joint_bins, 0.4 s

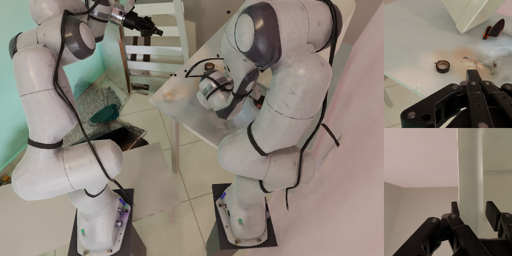R joints -17 11 33 -153 -106 58 78, 438 -405 356, 28 -82 50, 34 -40 -85, 40. L joints 16 47 -23 -74 -50 105 -67, 719 36 240, -6 -91 -42, -100 7 0, 1. Camera -300 -9 916, 58 -7 -81, -7 -100 4

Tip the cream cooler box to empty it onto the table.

129 125 129 135 126 117 122 4 128 128 128 128 128 128 128 0
